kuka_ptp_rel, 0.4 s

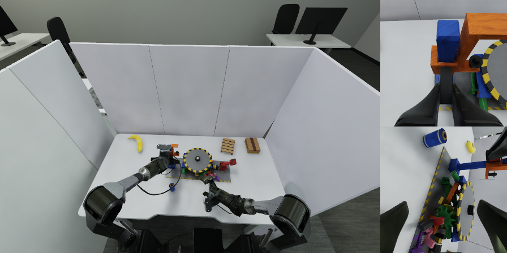R joints 49 95 -22 1 -37 -81, 243 -32 114, 58 64 -50, 46 24 85, 98. L joints -29 88 -53 41 27 -58, 371 172 164, 63 -2 -78, -4 -100 -1, 14. Camera -95 19 944, 68 4 -73, 5 -100 0

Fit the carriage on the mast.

R: GRIP(98.4)
L: PTP_REL {A1 0.05, A2 0.04, A3 0.00, A4 0.04, A5 -0.06, A6 0.00}
L: GRIP(0.0)
